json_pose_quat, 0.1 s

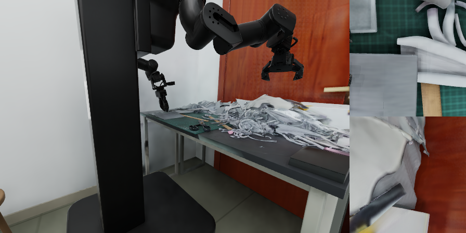R 492 -329 233, 79 23 -57, 27 -96 -1, 95. L 193 304 34, 25 -2 -97, -7 -100 0, 37. Camera -368 -639 213, 56 81 -20, 82 -57 0
{"right": {"position": [0.492, -0.329, 0.233], "rotation": [0.067, -0.878, -0.121, -0.457], "gripper": 0.095}, "left": {"position": [0.193, 0.304, 0.034], "rotation": [0.004, 0.991, -0.033, 0.127], "gripper": 0.037}}

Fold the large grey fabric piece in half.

{"left": {"position": [0.193, 0.300, 0.070], "rotation": [0.006, 0.991, -0.032, 0.129], "gripper": 0.079}}
